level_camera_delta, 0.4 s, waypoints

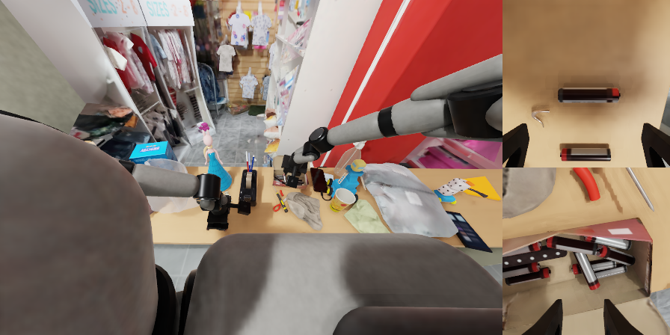R 180 491 439, -3 97 23, -96 -10 28, 26. L -109 537 241, 0 100 1, 0 1 -100, 75. Base. Camera 592, 0 72 70, 100 0 0

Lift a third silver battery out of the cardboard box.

R501507509511480494499 L500500500500500500501 B500500500
